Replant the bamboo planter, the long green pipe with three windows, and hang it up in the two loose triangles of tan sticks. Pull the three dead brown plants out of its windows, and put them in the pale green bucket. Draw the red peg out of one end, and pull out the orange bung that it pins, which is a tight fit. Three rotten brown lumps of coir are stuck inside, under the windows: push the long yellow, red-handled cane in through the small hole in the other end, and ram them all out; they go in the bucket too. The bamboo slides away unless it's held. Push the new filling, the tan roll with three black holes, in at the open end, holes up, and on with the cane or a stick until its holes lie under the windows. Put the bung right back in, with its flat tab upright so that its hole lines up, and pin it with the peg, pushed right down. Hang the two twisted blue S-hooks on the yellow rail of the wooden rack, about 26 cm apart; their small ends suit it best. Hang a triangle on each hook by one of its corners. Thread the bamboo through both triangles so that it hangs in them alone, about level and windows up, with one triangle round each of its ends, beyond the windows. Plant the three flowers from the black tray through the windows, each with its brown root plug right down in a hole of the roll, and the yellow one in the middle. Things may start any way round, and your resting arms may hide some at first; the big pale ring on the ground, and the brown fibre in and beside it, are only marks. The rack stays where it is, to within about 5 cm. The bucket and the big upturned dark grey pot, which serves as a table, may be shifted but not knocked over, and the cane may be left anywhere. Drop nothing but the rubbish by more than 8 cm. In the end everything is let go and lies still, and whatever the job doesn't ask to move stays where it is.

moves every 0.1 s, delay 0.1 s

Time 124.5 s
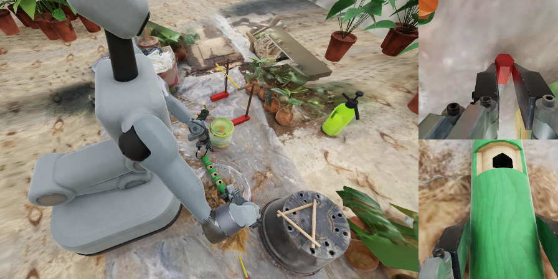C553 R521780358465568564588500548052e508653280 L506783432534594505486499599014e415670475

L497463494483482508490
L498469495480476509490
L496479493477474510490e493494507
L493485495476473511490e493493508
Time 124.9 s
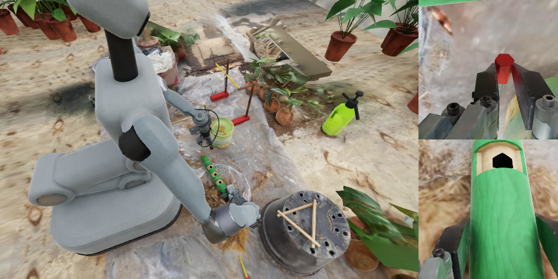C553 R521780358465568564588500548052e508653280 L503771427522597487459521589014e411669477

L494486499478473512490
L494487498478472512490
L493488497477472512490
L491489499477472513490
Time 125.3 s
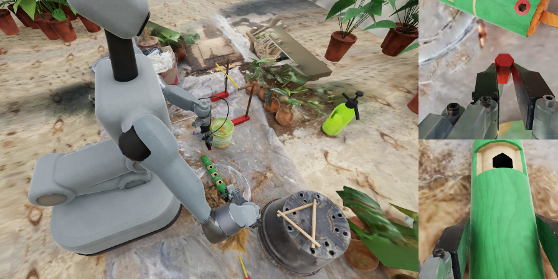C553 R521780358465568564588500548052e508653280 L499765422515590460424537553014e406667479

L491489498476472513490
L491489498476473513490
L491490498477473513490
L491490497477472513490
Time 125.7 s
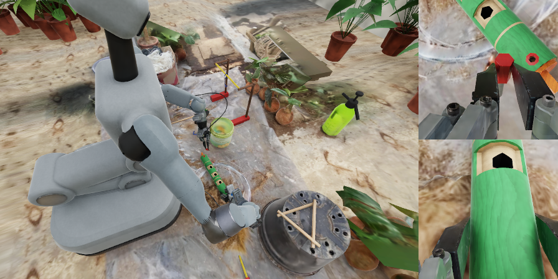C553 R521780358465568564588500548052e508653280 L496759418520574435405531505014e398666477

L490490497477472513490
L490494497479475512490
L491498496481478511490
L496507495488485507490
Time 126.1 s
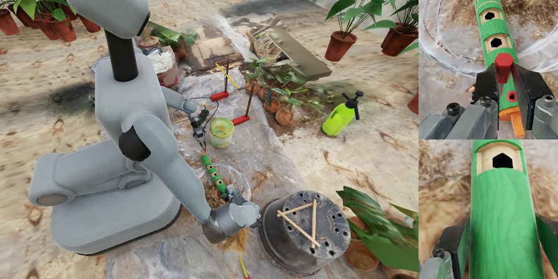C553 R521780358465568564588500548052e508653280 L492755415534557425407510466014e389666474

L499516497494493503490
L503509500497497500490
L502503503
L503499502
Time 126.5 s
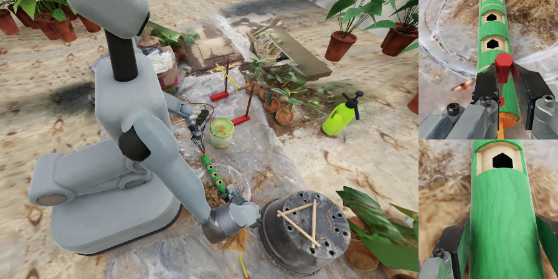C553 R521780358465568564588500548052e508653280 L491759413541550423412499453014e387669469

L503498501
L503498501
L503498501
L503498501
L503498501
L503498501
L502498501
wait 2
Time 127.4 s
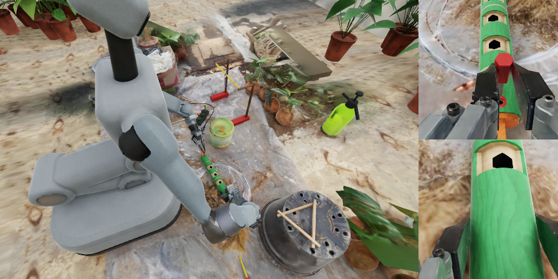C553 R521780358465568564588500548052e508653280 L491759413541549423412499452014e387669469

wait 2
L499503500
L498506500
L498507500
L498508499
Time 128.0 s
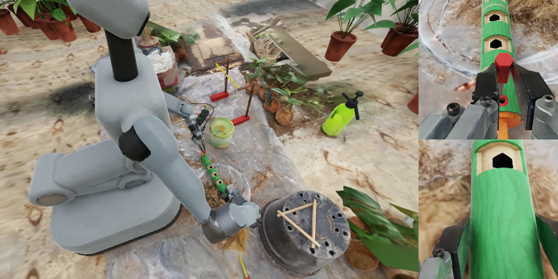C553 R521780358465568564588500548052e508653280 L491759414542549423412500452014e387669469

L499508498
L498509498
L498509499
L498509499
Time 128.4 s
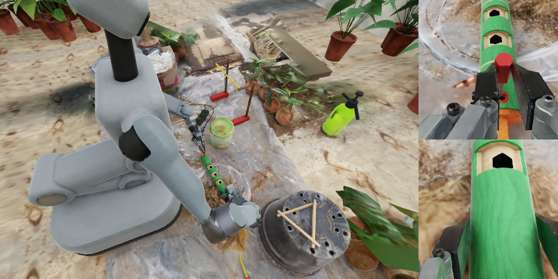C553 R521780358465568564588500548052e508653280 L491762414542549423412500452014e388670468

L500500500500500500490
L500500500
hold
hold
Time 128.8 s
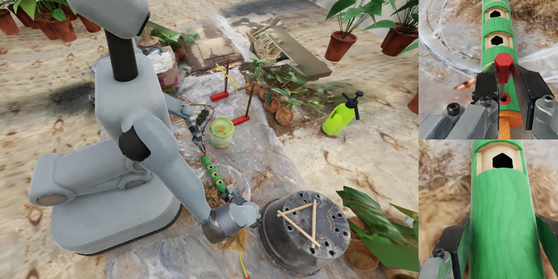C553 R521780358465568564588500548052e508653280 L492762413542548423412500452014e388670468

hold
L498501500
L496500500
L496500500
L498501501
hold
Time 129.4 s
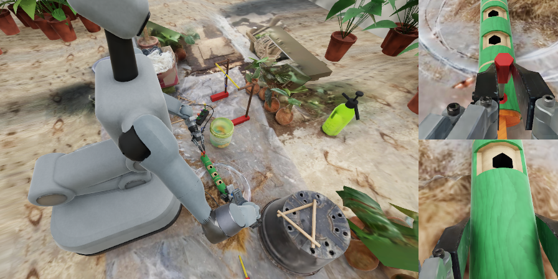C553 R521780358465568564588500548052e508653280 L491762413542549423412500452014e388670468

hold
L499502501
L499504501
L499506501
L499507499
L498508500
